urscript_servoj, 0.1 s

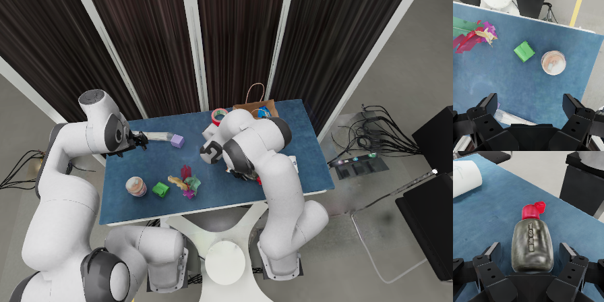R joints 27 35 -2 -121 -18 106 124, 352 -169 20, -51 -60 -61, -76 65 -1, 76. L joints -9 -37 17 -145 10 109 123, 354 319 350, 0 0 -100, -24 97 0, 84. Camera -133 -22 1202, 47 -3 -88, -9 -100 -2
servoj([0.4749, 0.6115, -0.0425, -2.1104, -0.3227, 1.8448, 2.1665]) # right
rq_move(28) # right
servoj([-0.1517, -0.6488, 0.2908, -2.5287, 0.1823, 1.8952, 2.1402]) # left
rq_move(4) # left

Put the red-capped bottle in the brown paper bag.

servoj([0.4755, 0.6029, -0.0408, -2.1214, -0.3234, 1.8503, 2.1688]) # right
rq_move(40) # right
